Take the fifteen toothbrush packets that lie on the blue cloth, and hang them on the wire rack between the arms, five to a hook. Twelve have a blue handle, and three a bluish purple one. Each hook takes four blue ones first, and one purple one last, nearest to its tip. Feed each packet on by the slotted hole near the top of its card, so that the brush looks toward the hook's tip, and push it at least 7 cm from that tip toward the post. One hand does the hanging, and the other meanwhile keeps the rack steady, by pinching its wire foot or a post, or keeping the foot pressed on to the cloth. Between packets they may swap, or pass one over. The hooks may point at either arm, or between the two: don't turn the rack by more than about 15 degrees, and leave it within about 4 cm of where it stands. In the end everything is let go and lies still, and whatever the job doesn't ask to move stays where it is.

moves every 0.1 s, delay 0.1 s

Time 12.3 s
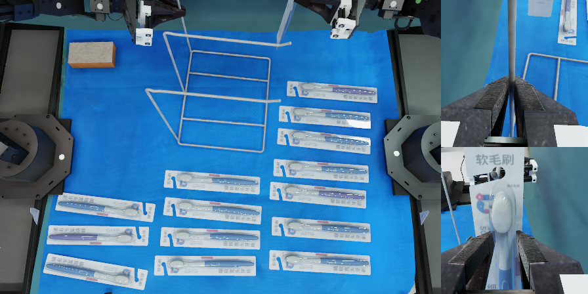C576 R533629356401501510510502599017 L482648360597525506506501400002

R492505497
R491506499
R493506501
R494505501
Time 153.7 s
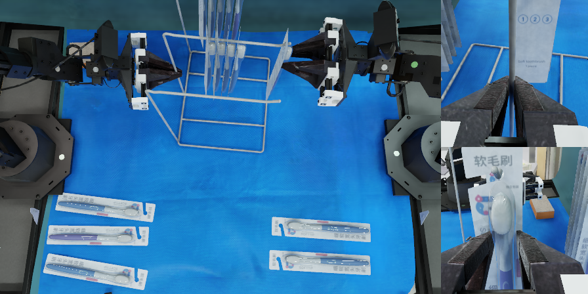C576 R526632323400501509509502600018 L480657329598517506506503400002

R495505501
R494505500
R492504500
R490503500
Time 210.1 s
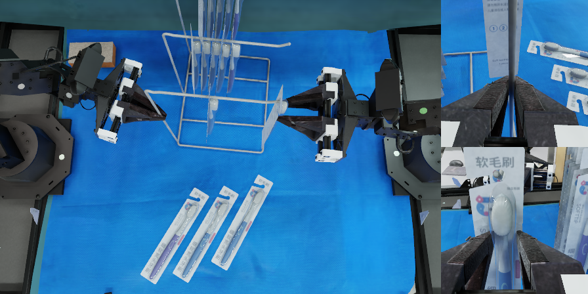C576 R521628297400502509509501600018 L474647301593525473473499404002

R497501499
hold
hold
hold
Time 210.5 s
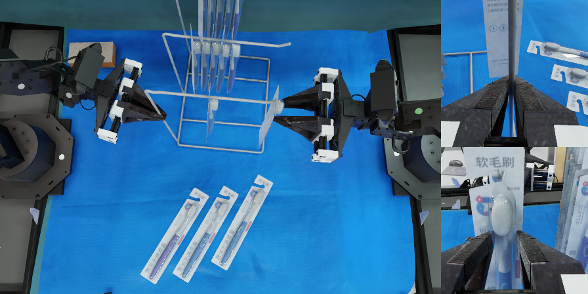C576 R521628297400502509509501600018 L474647301593525473473499404002

hold
R499502499
R499503499
R497504500
R496504500
R493505501
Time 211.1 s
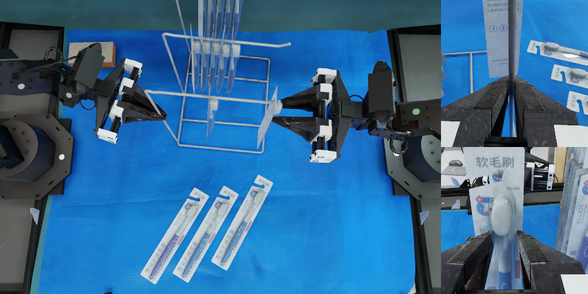C576 R520629297400502509509501600018 L474647301593525473473499404002

R491506501
R489504501
R488503502
R481501503
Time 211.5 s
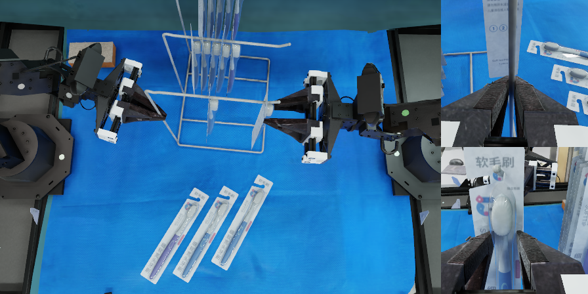C576 R516631297400502508508500600018 L474647301593525473473499404002

R474501505
R468501506
R465503506
R471502505
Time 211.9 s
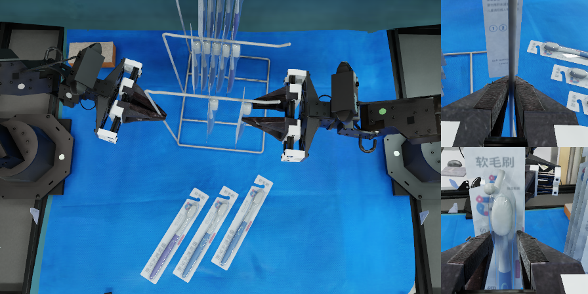C576 R505631298400502509509501600018 L474647301593525473473499404002

R477501504
R488501503
R495501502
hold
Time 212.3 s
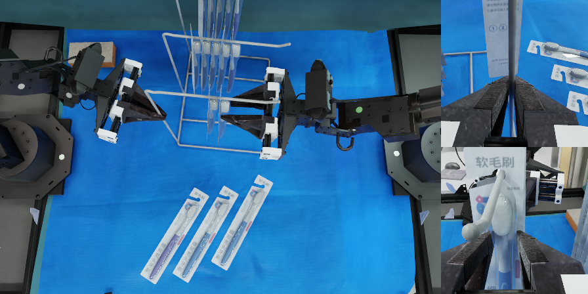C576 R499632299400502509509501600018 L474647301593525473473499404002

hold
hold
hold
hold
hold
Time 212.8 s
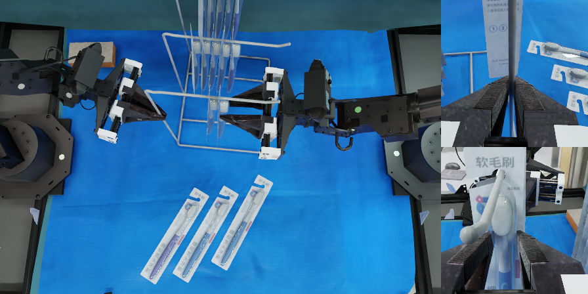C576 R499632299400502508508501600018 L474647301593525473473499404002

R501500501499500500515
R502499501500500500515
R510500500500500500511
R518500498
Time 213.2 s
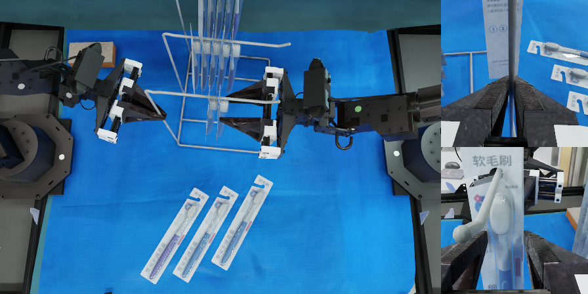C576 R499632300400503509509501600032 L474647301593525473473499404002

R537506495496500498500
R553512492492499496500
R544520491482500489500
R527527490474500482500
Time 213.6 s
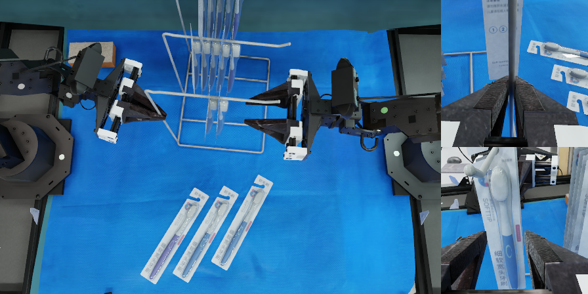C576 R513635299401509509510512599032 L474647301593525473473499404002

R511529490470502479500
R503529491470503477500
R497522491472506478500
R496517492474508478500
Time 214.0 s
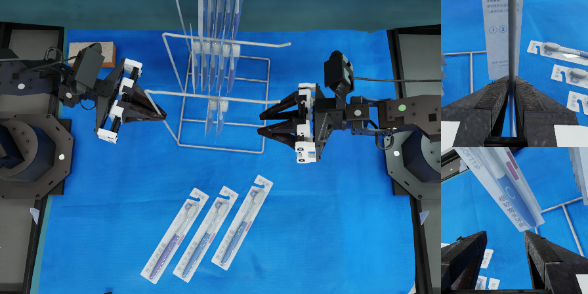C576 R517645297408539506524545586032 L474647301593525473473499404002

R497516489473511478500
R498517487473513477500
R499518482476515477500
R499518479480516477500
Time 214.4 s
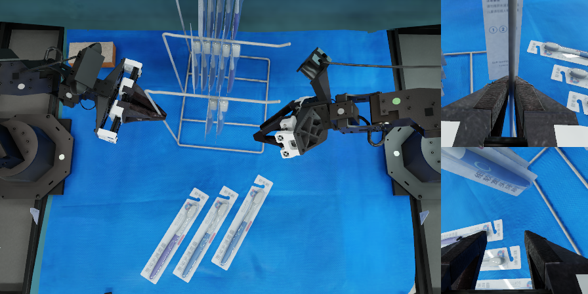C576 R517652294424565503554561558032 L474647301593525473473499404002

R500519476483518477500
R501519474484520477500
R502518473486522477500
R502516473487523477500
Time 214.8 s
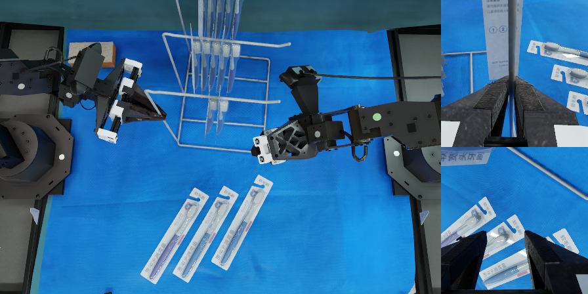C576 R518658286447585504583551525032 L474647301593525473473499404002

R503515473488525478500
R504515473488526479500
R505515471490527479500
R505516469490527479500
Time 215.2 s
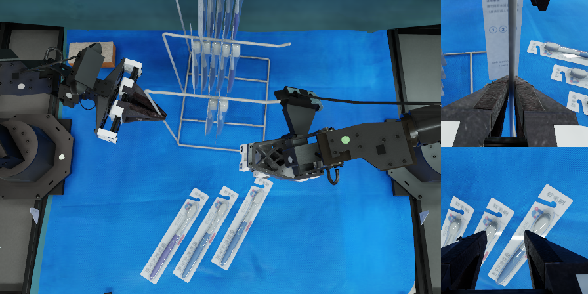C576 R520664277473596505595527486032 L474647301593525473473499404002

R506519468492527479500
R507523467493527479500
R506532475496518484500
R504539483498510490500
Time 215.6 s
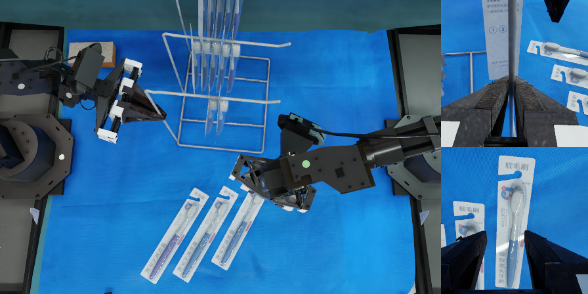C576 R522673268499600501588502453032 L474647301593525473473499404002

R502532491499504496500
R501523494
R504513496
R505507497
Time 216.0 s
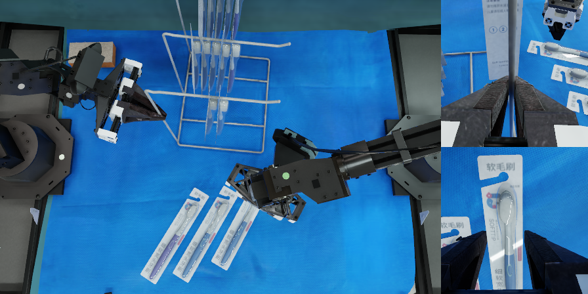C576 R521681266501600500586499449032 L474647301593525473473499404002

R505503498
R506503498
R506503497
R505503497
R504502497
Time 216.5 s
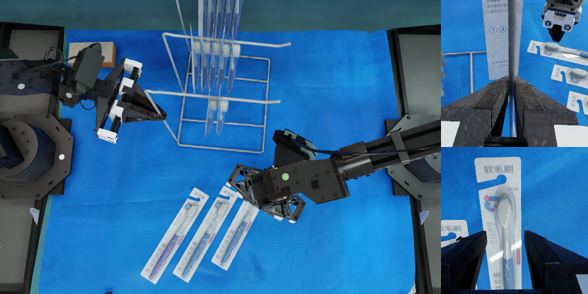C576 R522682266501600500586499450032 L474647301593525473473499404002

R503501499
R502501500
hold
R495507495499500501500
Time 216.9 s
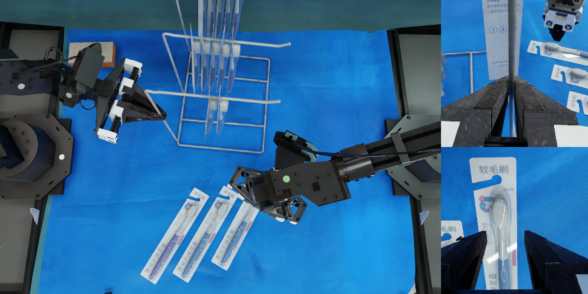C576 R522682265502600501587499450032 L474647301593525473473499404002

R490514491498500502500
R490518491
R491516493
R493511496
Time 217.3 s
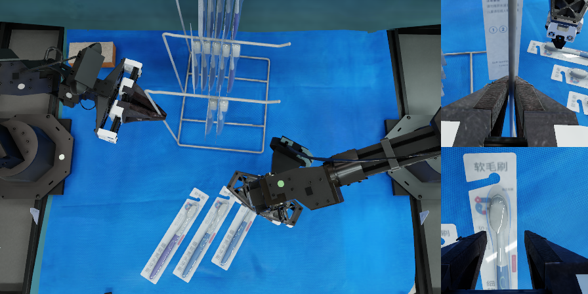C576 R521688263502600499587498450032 L474647301593525473473499404002

R495507498
R496504499500500501493
R497503500500500501493
R498503500500500501495
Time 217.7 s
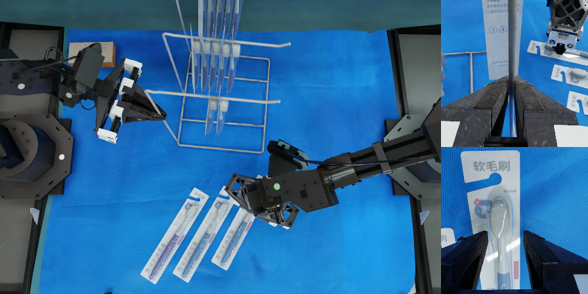C576 R520691263501600499587499450026 L474647301593525473473499404002

R498503500
R499502500
R499502500
hold
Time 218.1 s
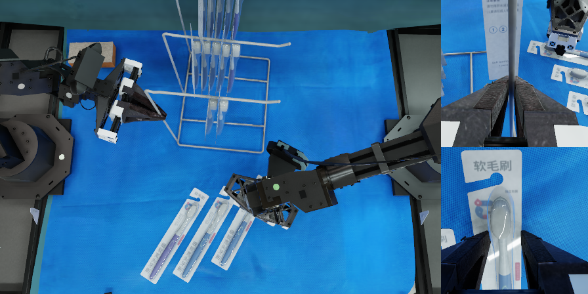C576 R520691263500600499587499450025 L474647301593525473473499404002

R500501500
R500501500500500500482
R500500500500500500482
R500500500500500500489
R500500500500500500489
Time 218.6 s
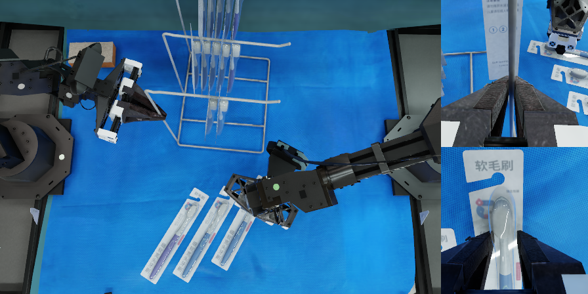C576 R520691263500600499587499450019 L474647301593525473473499404002

R500500500500500500489
hold
R500492500
R500484500
R500464507502493505490
R497444513502487511490
R498444522505478518490
R501454530507473521490
